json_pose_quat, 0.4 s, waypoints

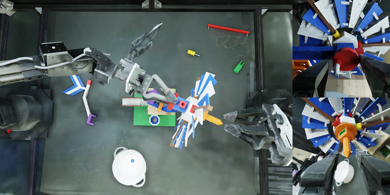R -15 -188 275, 22 97 -14, 64 -25 -72, 26. L 34 -55 270, -40 -92 -5, 0 -5 100, 42. Camera 2 -4 694, 9 2 -100, 1 -100 -2
{"right": {"position": [-0.015, -0.188, 0.275], "rotation": [0.579, -0.730, -0.197, -0.306], "gripper": 0.026}, "left": {"position": [0.034, -0.055, 0.270], "rotation": [0.674, 0.710, -0.141, -0.147], "gripper": 0.042}}

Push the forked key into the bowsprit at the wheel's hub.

{"right": {"position": [-0.014, -0.188, 0.275], "rotation": [0.576, -0.732, -0.198, -0.306], "gripper": 0.038}, "left": {"rotation": [0.674, 0.710, -0.141, -0.146], "gripper": 0.000}}
